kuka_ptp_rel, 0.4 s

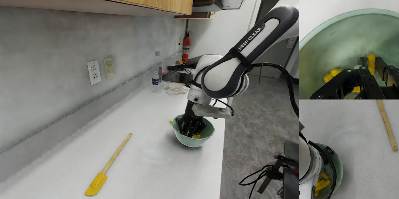R joints -23 25 27 -130 12 155 29, 538 83 24, 2 29 -96, 62 75 24, 21. Camera 362 540 456, 56 -68 -47, -77 -64 1

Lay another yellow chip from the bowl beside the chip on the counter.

PTP_REL {A1 0.05, A2 0.13, A3 -0.05, A4 0.02, A5 0.03, A6 0.39, A7 -0.07}
GRIP(20.2)
